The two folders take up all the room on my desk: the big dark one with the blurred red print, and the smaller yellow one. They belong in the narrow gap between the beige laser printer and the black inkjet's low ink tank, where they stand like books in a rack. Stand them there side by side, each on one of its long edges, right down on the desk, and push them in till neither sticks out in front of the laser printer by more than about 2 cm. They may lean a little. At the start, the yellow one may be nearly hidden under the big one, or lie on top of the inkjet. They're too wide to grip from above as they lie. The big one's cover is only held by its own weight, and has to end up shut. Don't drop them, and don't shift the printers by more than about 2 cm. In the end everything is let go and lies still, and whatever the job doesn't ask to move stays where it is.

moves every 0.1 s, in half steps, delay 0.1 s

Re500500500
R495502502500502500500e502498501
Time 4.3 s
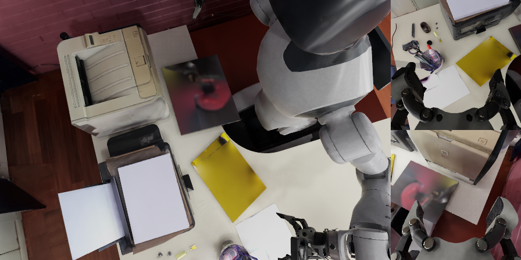C577 R484718422440560447433498574121e590718444 L560712212420560502504501600121e654716261

R490504505497504501500e504496501
R487508506496504501500e505492504
R484512509496506501500e507490505
R480516514495508502500e509488505
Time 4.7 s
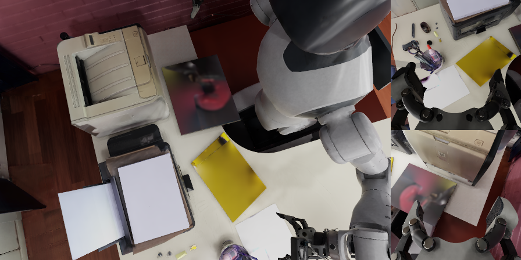C577 R481719424437558448435499576121e591718445 L560712212420560502504501600121e654716261

R477520515495508502500e511486506
R476524519495510502500e511484506
R475526523494510504500e512482509
R476530525496512505500e514480509
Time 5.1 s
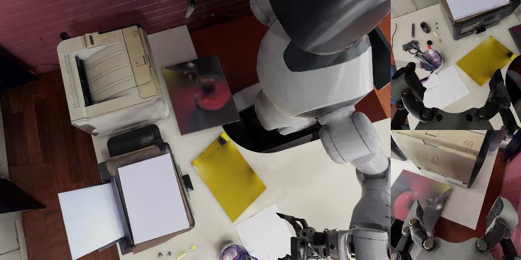C577 R476722427432553450441500580121e592715446 L560712212420560502504501600121e654716261

R477534528498512506500e514478509
R479538529498510506500e511476510
R482542532499510504500e511476510
R486546533501510504500e511474510
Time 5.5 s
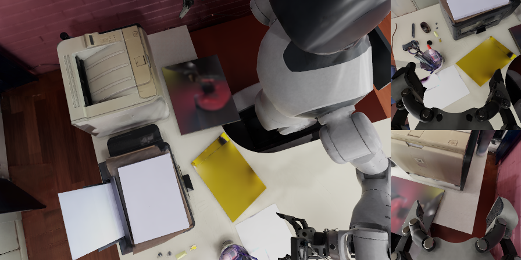C577 R471727433425548455448498585121e595711447 L560712212420560502504501600121e654716261

R492548533504508508500e513472511
R499550532504506508500e514470509
R506552530504504508500e513470511
R511554528506502506500e511470510
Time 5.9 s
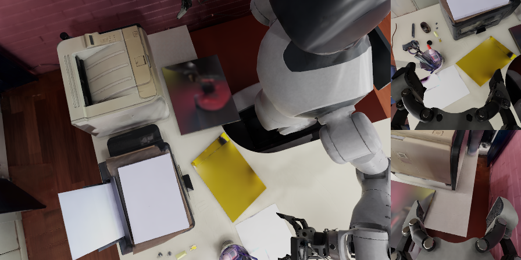C577 R469735440419543460453492588121e598706449 L560712212420560502504501600121e654716261

R521556525506498506500e511468510
R527552518506496506500e509468510
R537554516507494505500e509468510
R543552509506492506500e509468510
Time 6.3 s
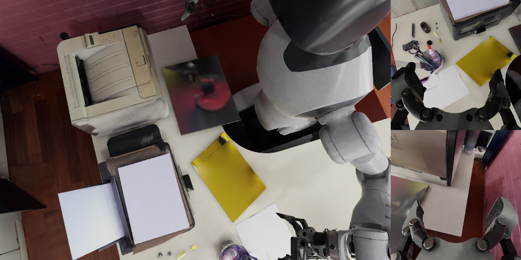C577 R473744444417539460452485586121e600700451 L560712212420560502504501600121e654716261

R551552506505488504500e507468509
R559550500503486503500e507468509
R565544496503484503500e506468506
R573544493502484501500e506468506
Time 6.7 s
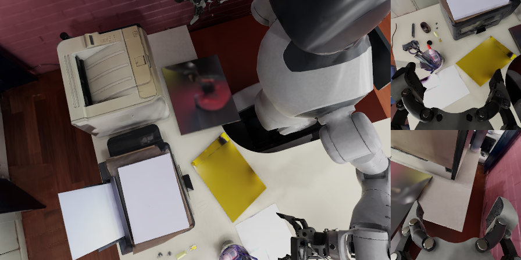C577 R483752444418535454445479581121e601694453 L560712212420560502504501600121e654716261

R576538489500482500500e506468506
R581534487499482497500e504470506
R582530485497482497500e502470505
R583524483495482496500e502472505
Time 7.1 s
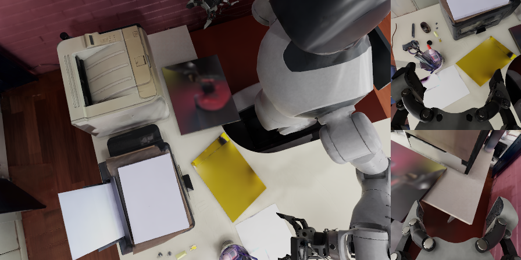C577 R498758441425534444435478573121e602688454 L560712212420560502504501600121e654716261

R582520485495482496500e501476504
R579516486493482495500e501478504
R574512489494484494500e499478504
R568508489494486494500e501480504
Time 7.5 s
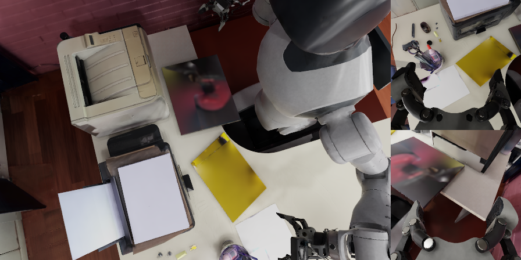C577 R513761438433532433426482565121e603683454 L560712212420560502504501600121e654716261

R561504490493488495500e501482503
R554502492493490495500e499486502
R543502494495494496500e499488502
R531502496497496497500e499490502
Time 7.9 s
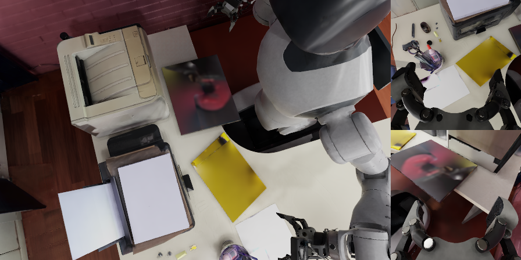C577 R524761435440530426421487560121e603680455 L560712212420560502504501600121e654716261

R520502499e499494502
R509502499e500498500
hold
hold
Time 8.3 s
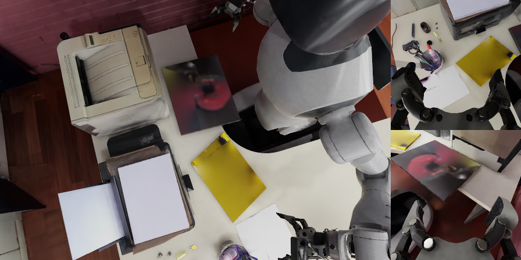C577 R527762435441530425420489559121e603679455 L560712212420560502504501600121e654716261

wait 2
R502502501502498501500e497502501
R502508501504498506500e501508498
R500516500510498514500e504518495
R498524495514496520500e508530490
R499530491518494528500e509538486
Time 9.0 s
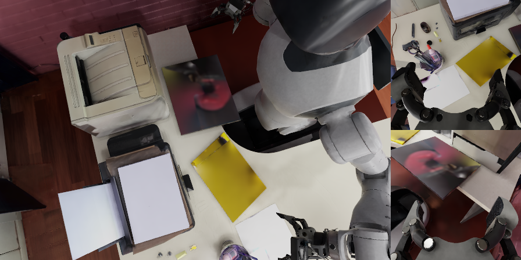C577 R528764435441530425419480556121e603682454 L560712212420560502504501600121e654716261

R499534485520492533500e510546484
R501540475520490537500e509554480
R500542466521488542500e507560475
R501544456520486544500e506564472
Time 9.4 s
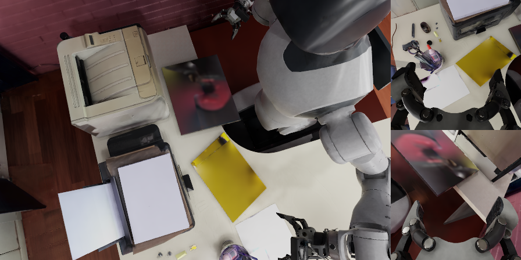C577 R529771431439527425424453545121e605690451 L560712212420560502504501600121e654716261

R503544444521482546500e503566469
R504546431521480548500e498568465
R505544421518478549500e494570464
R507542411516476549500e488570462
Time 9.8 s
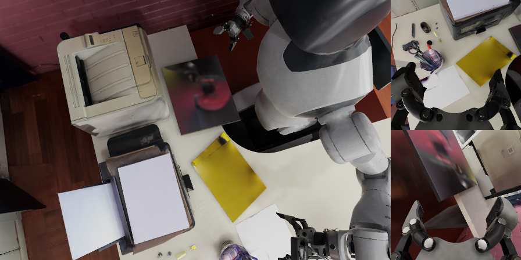C577 R531780419443520420440424524121e605703445 L560712212420560502504501600121e654716261

R508540407514474548500e485566460
R512538404511472546500e480564461
R511536406510472544500e478560462
R510532408508474541500e477554464
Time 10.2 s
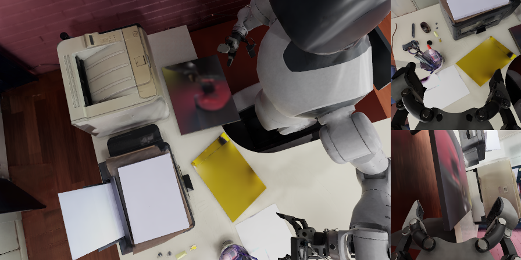C577 R535789401455512412467406504121e602715438 L560712212420560502504501600121e654716261

R509526416505476538500e478546466
R510520427505478534500e479540471
R507516441502482529500e482530474
R506512455501486520500e485524482
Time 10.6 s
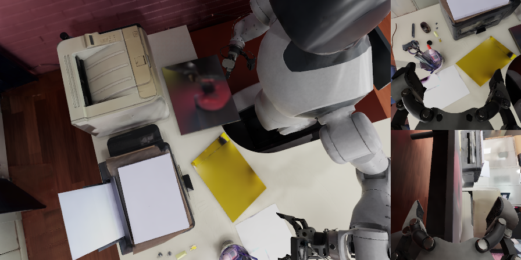C577 R538794385468506405492400496121e599723432 L560712212420560502504501600121e654716261

R503508474500492511500e491514488
R498502489e496506494
R497502497
hold
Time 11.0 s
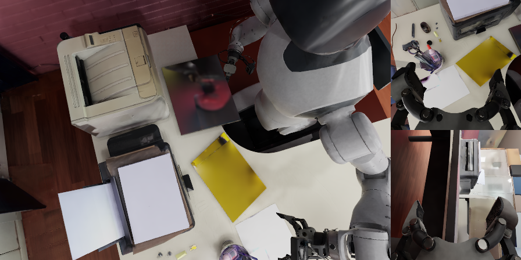C577 R539795380473505404499400495121e597726430 L560712212420560502504501600121e654716261

hold
hold
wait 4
R497502497499500502460
R494502494497500501460
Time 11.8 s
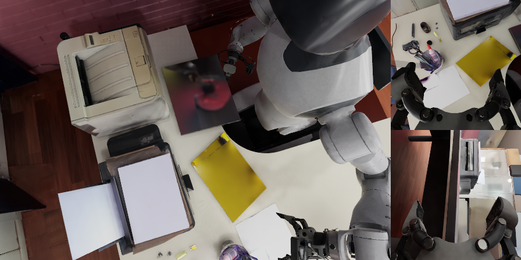C577 R538795380473504404500400495115e596726430 L560712212420560502504501600121e654716261

R492502493497500501460
R492502493497500501460e480496525
R494502494497500501460e479494529
R499504496498496499472
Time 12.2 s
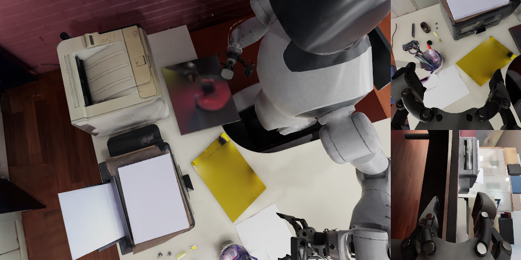C577 R537796379472502404501400498056e594727431 L560712212420560502504501600121e654716261

R495504496498500499488
R493502495
R493502495e486502508
R493502495497500501500e485504507
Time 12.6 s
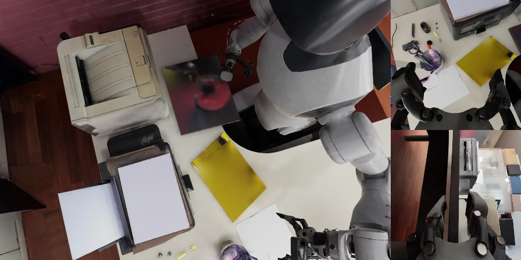C577 R536796378472501404501400499037e592727432 L560712212420560502504501600121e654716261

R495504496
R492504497
R493502495
R493502495
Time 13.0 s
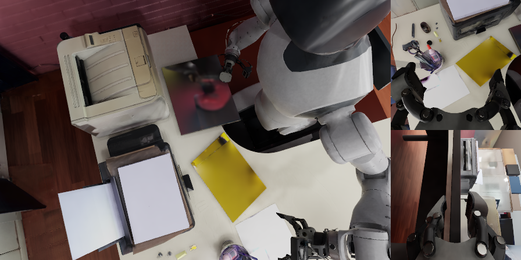C577 R535797377473500404502400499037e590728432 L560712212420560502504501600121e654716261

R493502495
R497502497
hold
R500500500498500499463
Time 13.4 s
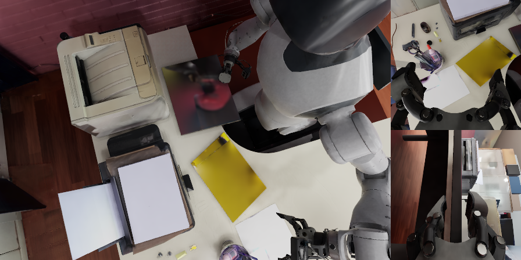C577 R535797376473500404502400500037e590729432 L560712212420560502504501600121e654716261

R498500499498500499463
R497500501500500500476
R499500502500500500483
R499500502500500500483
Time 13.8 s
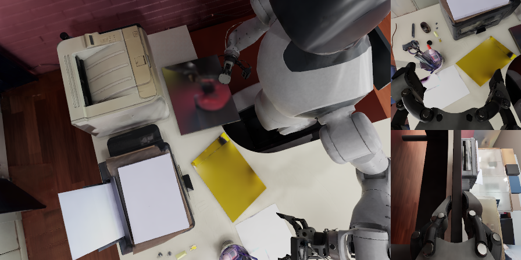C577 R534797376473499404501400500017e590728432 L560712212420560502504501600121e654716261

R499500502500500500483
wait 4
R502482501499500504490
R503466503498500506490
R505430504495500513490
R507402505493500519490
R513384500492500521490
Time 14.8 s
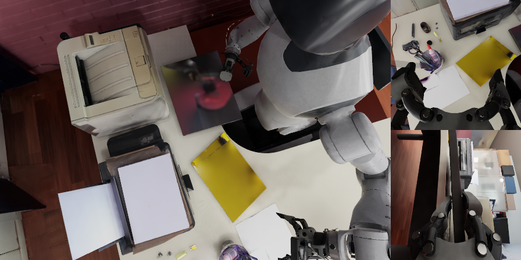C577 R535788377473496404506400502018e594724435 L560712212420560502504501600121e654716261

R513378498492498521490
R517376495493496519490
R518378492491496518490
R513380488490496516490
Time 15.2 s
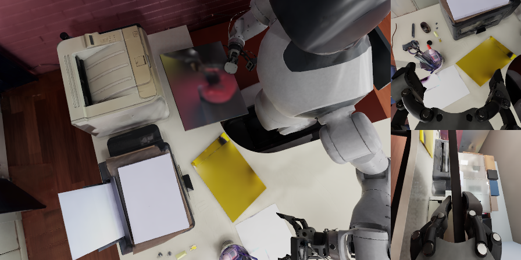C577 R538766376476488404518402507018e603713439 L560712212420560502504501600121e654716261

R506384483490494516490
R477394481485492512490
R452404480479492510490
R429410478476490506490
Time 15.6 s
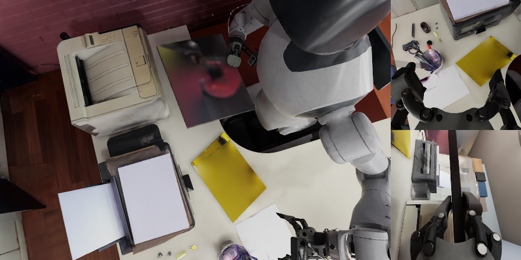C577 R537745373481478404524404517018e605706443 L560712212420560502504501600121e654716261

R420410475473490505490
R420406473473486505490e434546512
R426402475473484505490e431544509
R426406471472486500490
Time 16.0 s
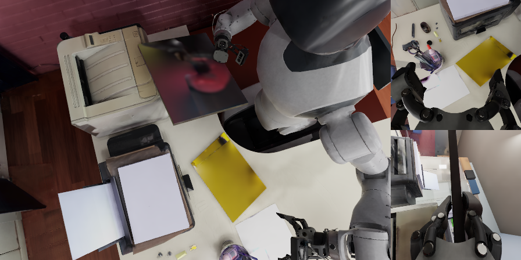C577 R521729370487462409521409535018e593712447 L560712212420560502504501600121e654716261

R426412464472486496490
R423422455472486490490
R418428451471488485490
R421430443472484483490
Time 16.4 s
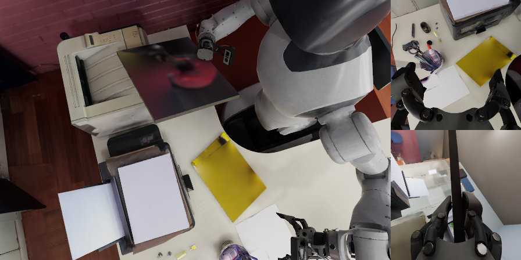C577 R505714363491446416510416553018e578721446 L560712212420560502504501600121e654716261

R425428438474480484490e405544468
R430426436476480483490e409538463
R432428437479482482490
R458448457484490490490
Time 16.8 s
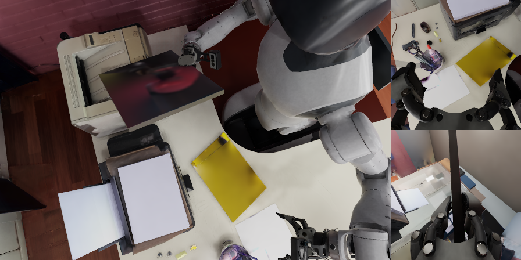C577 R489702351491435425489426566018e562730440 L560712212420560502504501600121e654716261

R480466478490496498490
R491480488494498498490
R490482492494500498490
R494482494494500498490
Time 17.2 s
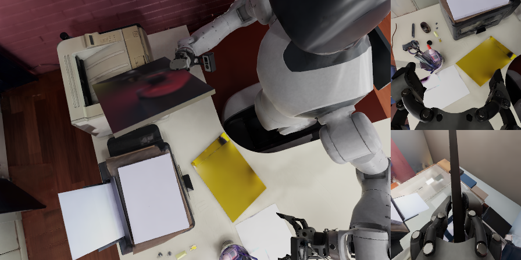C577 R484698346490431428483430569018e556733435 L560712212420560502504501600121e654716261

R494482494494500500490
R496484492494498500490
R496484494494498500490
R498486495
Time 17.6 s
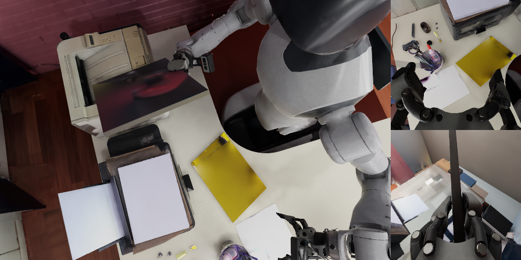C577 R483696344488430429481432571017e554734434 L560712212420560502504501600121e654716261

R497486497496500501490
R497486497496500499490
R497486497
R499484496496500501490
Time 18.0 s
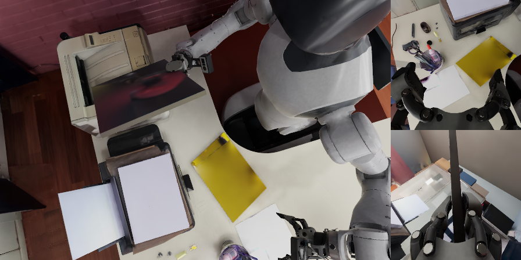C577 R481696343487430430479433571017e554734433 L560712212420560502504501600121e654716261

R499482496494500500490
R499484496494500500490
R499484496
R498484495496498501490
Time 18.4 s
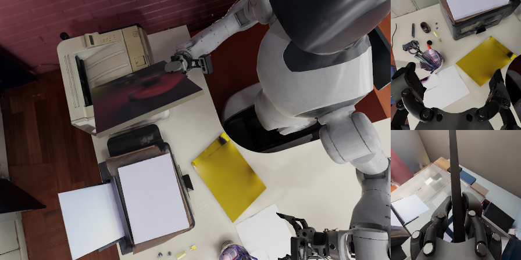C577 R480695342486429431478435572017e553735431 L560712212420560502504501600121e654716261

R497484497
R499486497
R500488500
R502490501
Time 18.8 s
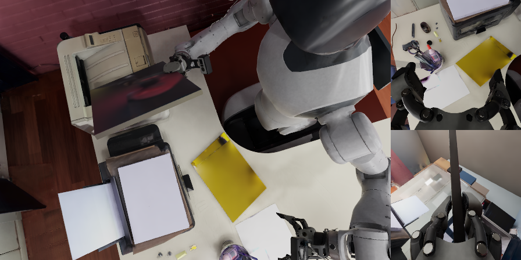C577 R479694342486429432477435573017e552735431 L560712212420560502504501600121e654716261

R502490501
R504490501
R504490501
R504490501
R504492501
R502494501
hold
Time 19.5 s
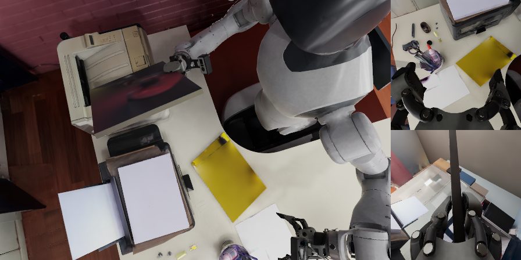C577 R480693342486428432477436573017e552735430 L560712212420560502504501600121e654716261

hold
R495494492495500496490
R487488484495498492490
R482486479493496489490
R483488477495496492490
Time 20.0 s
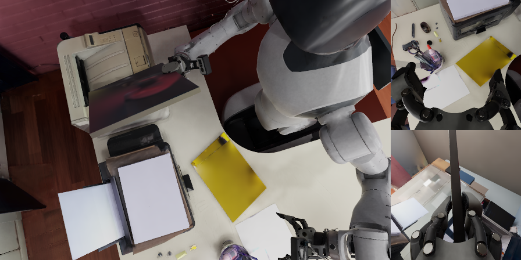C577 R478691340484426434475439575017e551736428 L560712212420560502504501600121e654716261

R483490477495496492490
R480490478495496490490
R482490479495498490490
R485490476495496490490
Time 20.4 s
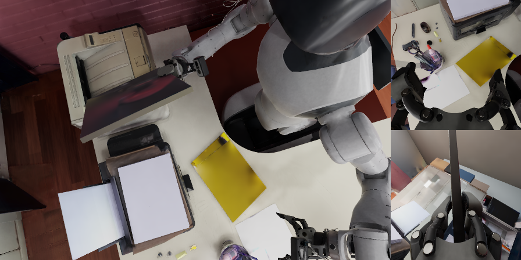C577 R474688336481425437469444577017e549738424 L560712212420560502504501600121e654716261

R486490474495494490490
R486488474496494492490
R488488474496496492490
R489488472495496492490
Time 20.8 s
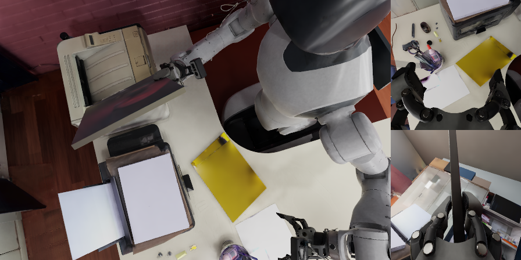C577 R472685332479424439464448578017e546739420 L560712212420560502504501600121e654716261

R489490472495494490490
R489490472497494490490
R490494479498496495490
R490492479498498493490
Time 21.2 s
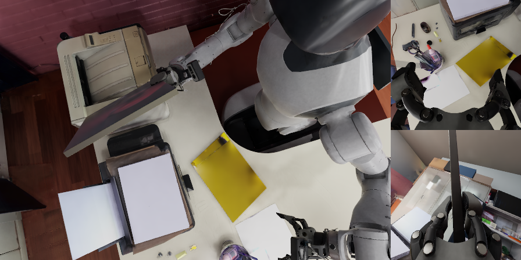C577 R469683327476423441459453578017e544740415 L560712212420560502504501600121e654716261

R487492476498498489490
R488488474496496488490
R490484475496496488490
R488486474496498488490
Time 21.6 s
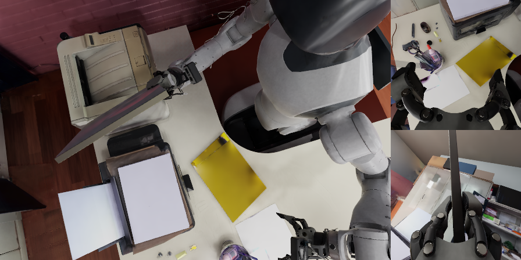C577 R466681323471424442454458579017e543741412 L560712212420560502504501600121e654716261

R494490481496498492490
R489492483496500488490
R481494482496502482490
R479492482495504479490
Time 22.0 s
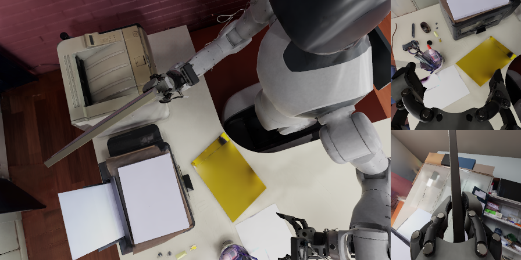C577 R463679320463425445451465580017e543741408 L560712212420560502504501600121e654716261

R488492485497502486490
R488494487497502484490
R483498483496502477490
R483498483496502477490
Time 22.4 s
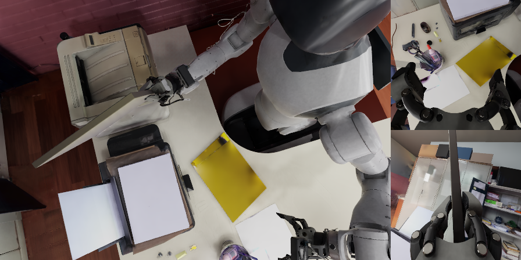C577 R458679318451430448450474582017e545742403 L560712212420560502504501600121e654716261

R483500481496502475490
R481500482499504474490
R485498484499504478490
R487498484501506479490
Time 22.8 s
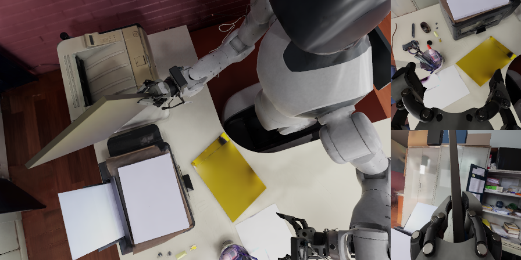C577 R453679315437440451449485585017e546743398 L560712212420560502504501600121e654716261

R482496485502508477490
R484494486503506480490
R483494489504506478490
R482496491504508476490
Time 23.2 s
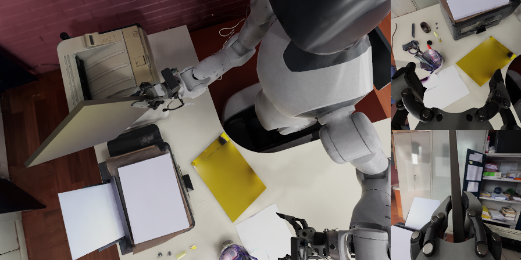C577 R448680314425453454452492587017e546743393 L560712212420560502504501600121e654716261

R490496492502508482490
R492496493502506482490
R489500494506506479490
R492498497505506481490
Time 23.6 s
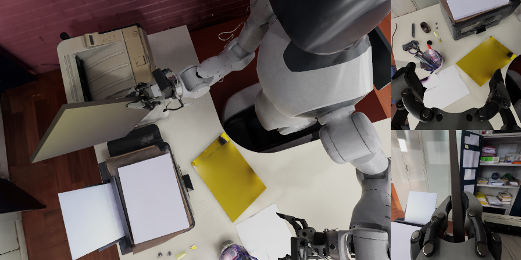C577 R444682314415468458457497590017e546743388 L560712212420560502504501600121e654716261

R495494496504506484490e497494467
R494498494505506487490e496494469
R491500495507504488490
R492498497506504489490
